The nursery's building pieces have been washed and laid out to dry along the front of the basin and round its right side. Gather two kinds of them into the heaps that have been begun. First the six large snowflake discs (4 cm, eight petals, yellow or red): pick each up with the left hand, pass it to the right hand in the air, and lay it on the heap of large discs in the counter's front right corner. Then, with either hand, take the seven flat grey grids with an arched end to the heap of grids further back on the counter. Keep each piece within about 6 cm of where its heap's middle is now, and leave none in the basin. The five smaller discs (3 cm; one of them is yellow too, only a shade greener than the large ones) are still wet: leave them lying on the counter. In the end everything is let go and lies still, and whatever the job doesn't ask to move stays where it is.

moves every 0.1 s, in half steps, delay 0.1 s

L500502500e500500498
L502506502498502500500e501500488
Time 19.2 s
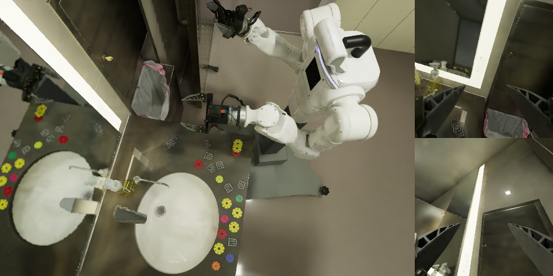C572 R501666419436432465459492591085e619747426 L475702340401506511509473596086e607750321

L501512506496506500500e504500476
L503516510496508500500e505500464
L505524509494510497500e508498453
L507530511492512497500e509496443
L507534511490514497500e512492435
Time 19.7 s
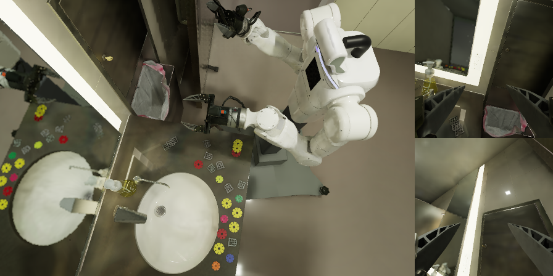C572 R501666419436432465459492591085e619747426 L476706343402508519517477596086e609749311

L511542511490516495500e513488425
L515546507489516493500e514480417
L518552504489518491500e514474411
L520554502489518491500e514464407
L524558496489518489500e515454403
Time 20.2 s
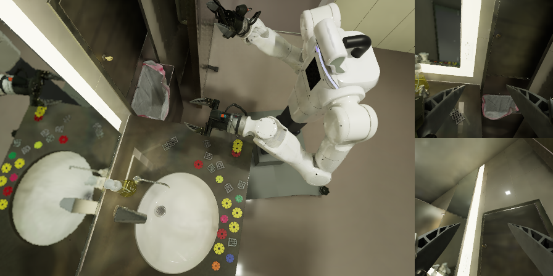C572 R501666419436432465459492591085e619747426 L480718345407516534531485594086e612743289

L529560493489518485500e515444403
L531560485487518485500e513432405
L534558479487516483500e512422409
L535558471490514481500e510410413
L535552465490512481500e507400418
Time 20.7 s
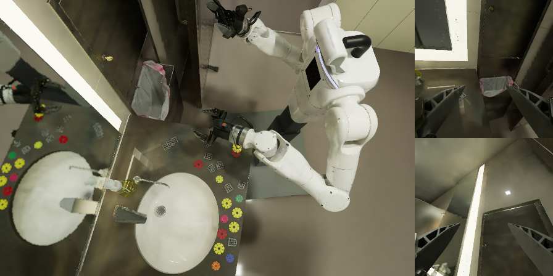C572 R501666419436432465459492591085e619747426 L488732343416532545544488589086e615727267

L538550459488512479500e504390428
L538542457488510477500e500384438
L534536453490506477500e497378449
L533528451490504479500e493372461
L531522449488500479500e490370475
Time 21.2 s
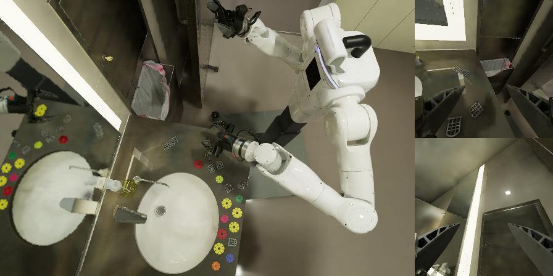C572 R501666419436432465459492591085e619747426 L499744331431553548549486586086e615693251

L527516448488498479500e485370487
L523510450490498481500e484372501
L518504451489496483500e481376512
L514498451489494483500e480380522
L510494457489492485500e477388532
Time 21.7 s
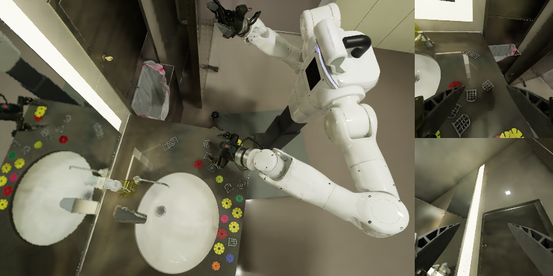C572 R501666419436432465459492591085e619747426 L505746318440569540543486589086e611661251

L504492460489492489500e474396542
L503490464489492489500e476404548
L501488466489490491500e475414552
L497486472489492493500e477424554
L496488478491492493500e477434554
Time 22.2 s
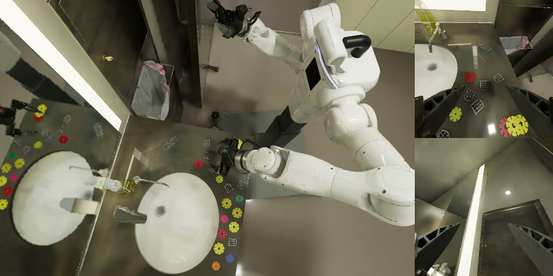C572 R501666419436432465459492591085e619747426 L506744310444578529535490593086e605638261

L492486479490492497500e479442554
L493486483490494497500e481452551
L495490488492494497500e484462547
L493490489494494499500e486470539
L495492493e489478531
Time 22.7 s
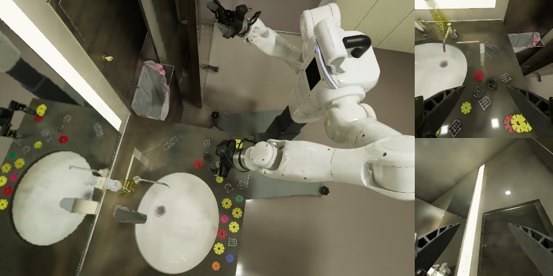C572 R501666419436432465459492591085e619747426 L504740305445581518528497596086e601624274

L494494495498498500500e492484523
L496498496e495492514
Le497496506
hold
hold
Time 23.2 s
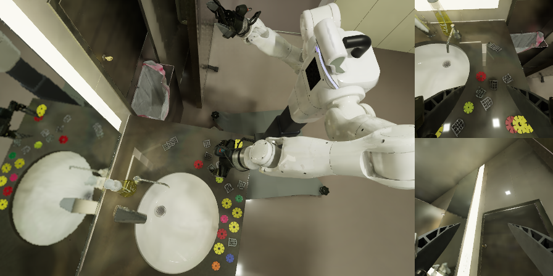C572 R501666419436432465459492591085e619747426 L504739304445582517527498596086e599621279

hold
hold
L488506499498500496462
L474512500497500492462
L464524499497500492476
L460534498497500492494
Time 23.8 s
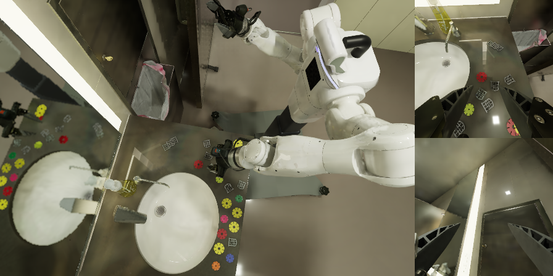C572 R501666419436432465459492591085e619747426 L500741304448584516527498596052e594622280

L460548498497500490500
L458552498497500490500
L476532500499500494500
L480526500498500496500
L480534500497500494500
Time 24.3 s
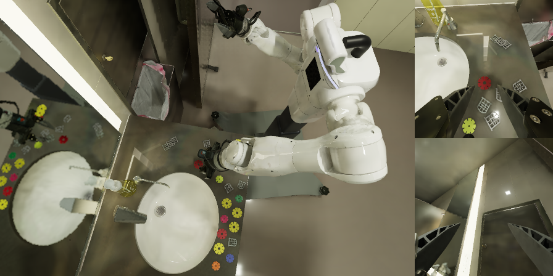C572 R501666419436432465459492591085e619747426 L491752304455588514526498596049e578628282

L480536498497500494500
L486520499
L492516499
L494520499500500498500
L496520498
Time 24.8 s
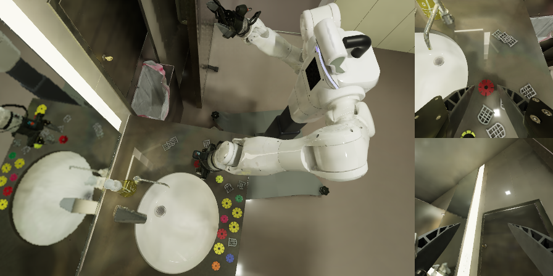C572 R501666419436432465459492591085e619747426 L488759304458590513526499596049e572631283

L496516500498500498500
L496514502
L494512499500500498500
L494514497
L496512500498500498500
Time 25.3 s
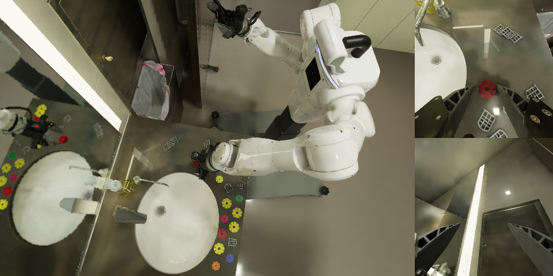C572 R501666419436432465459492591085e619747426 L487763304459590513526498596049e569634284

L498506500
hold
hold
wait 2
L504506500
L506512501
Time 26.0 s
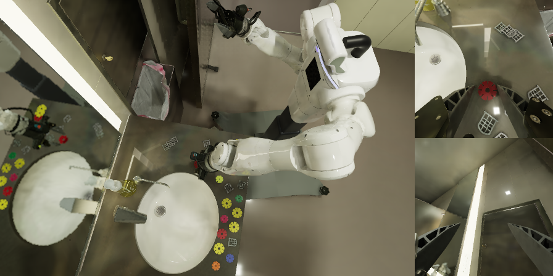C572 R501666419436432465459492591085e619747426 L487764304460591512526499596049e567634284

L506510503
L504510500502500500500
L502512500
L504510500
L500506500
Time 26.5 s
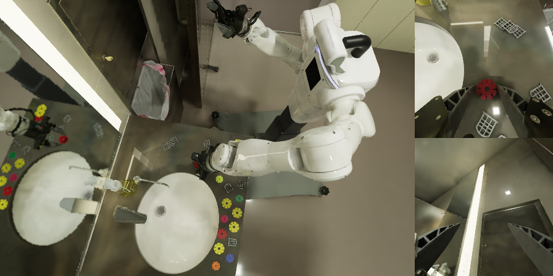C572 R501666419436432465459492591085e619747426 L488766304460591513526498596049e567636284

L500504500
L500504500
L500500500
hold
hold
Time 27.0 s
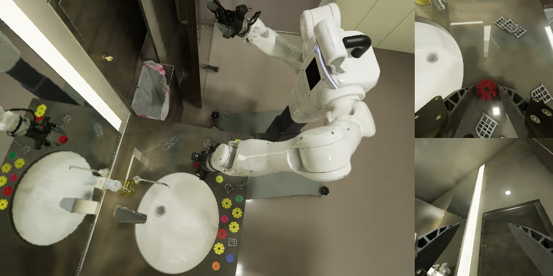C572 R501666419436432465459492591085e619747426 L488767304459591513526498596049e566636284

hold
L500502500500500500486
L500502500500500500486
L500502500500500500492
hold
L500496500
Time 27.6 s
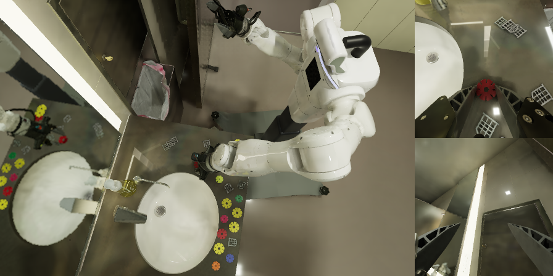C572 R501666419436432465459492591085e619747426 L488767304459591513526498596039e567636284

L500492500
L500472500500500500506
L498454500
L496468500
L498488500
hold
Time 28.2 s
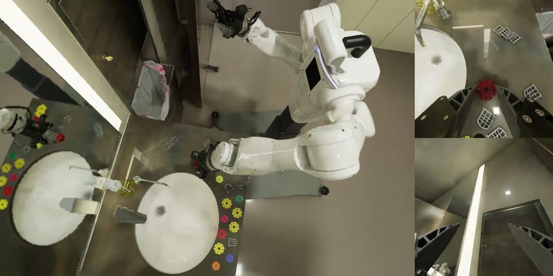C572 R501666419436432465459492591085e619747426 L488761304460591513527498596039e569633284

hold
hold
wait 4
R503510486502496496474 L504496498
R505520472507494495474 L512492495
R508530457509492493486 L519492494
